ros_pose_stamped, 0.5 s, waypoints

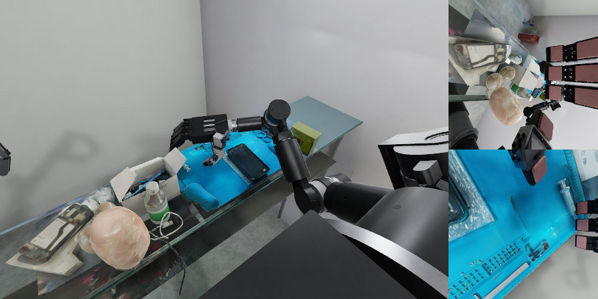R 625 -297 26, -35 82 -44, 92 20 -35, 95, tips -31 89 163, 16 190 211, 13 215 186, 12 234 156. L 588 174 282, -59 -78 19, -74 62 26, 40, tips -21 -99 156, -32 -139 155, -37 -159 131, -36 -177 103. Base. Head -36 41. Camera 96 -37 595, 61 -43 -66, -58 -82 0
right_pose: {position: {x: 0.6252, y: -0.2971, z: 0.0260}, orientation: {x: -0.600, y: -0.602, z: -0.198, w: 0.488}}
right_gripper: {position: 0.0953}
right_thumb: {thumb_x: -0.0313, thumb_y: 0.0887, thumb_z: 0.1629}
right_index: {index_x: 0.0158, index_y: 0.1897, index_z: 0.2108}
right_middle: {middle_x: 0.0134, middle_y: 0.2150, middle_z: 0.1861}
right_ring: {ring_x: 0.0116, ring_y: 0.2339, ring_z: 0.1559}
left_pose: {position: {x: 0.5884, y: 0.1738, z: 0.2822}, orientation: {x: 0.357, y: -0.528, z: 0.247, w: 0.730}}
left_gripper: {position: 0.0398}
left_thumb: {thumb_x: -0.0206, thumb_y: -0.0993, thumb_z: 0.1556}
left_index: {index_x: -0.0323, index_y: -0.1386, index_z: 0.1552}
left_middle: {middle_x: -0.0371, middle_y: -0.1591, middle_z: 0.1309}
left_ring: {ring_x: -0.0363, ring_y: -0.1766, ring_z: 0.1034}
base: {forward: 0.0000, left: 0.0000, turn_left: 0.000}
head: {pan: -0.631, tilt: 0.722}

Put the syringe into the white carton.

right_pose: {position: {x: 0.6245, y: -0.3015, z: 0.0260}, orientation: {x: -0.595, y: -0.607, z: -0.194, w: 0.490}}
right_gripper: {position: 0.0950}
right_thumb: {thumb_x: -0.0304, thumb_y: 0.0894, thumb_z: 0.1620}
right_index: {index_x: 0.0160, index_y: 0.1901, index_z: 0.2111}
right_middle: {middle_x: 0.0135, middle_y: 0.2153, middle_z: 0.1864}
right_ring: {ring_x: 0.0113, ring_y: 0.2337, ring_z: 0.1557}
left_pose: {position: {x: 0.5884, y: 0.1738, z: 0.2822}, orientation: {x: 0.358, y: -0.527, z: 0.243, w: 0.731}}
left_gripper: {position: 0.0393}
left_thumb: {thumb_x: -0.0199, thumb_y: -0.0994, thumb_z: 0.1558}
left_index: {index_x: -0.0324, index_y: -0.1386, index_z: 0.1553}
left_middle: {middle_x: -0.0367, middle_y: -0.1599, middle_z: 0.1315}
left_ring: {ring_x: -0.0364, ring_y: -0.1765, ring_z: 0.1033}
base: {forward: -0.0011, left: 0.0002, turn_left: -0.001}
head: {pan: -0.626, tilt: 0.720}
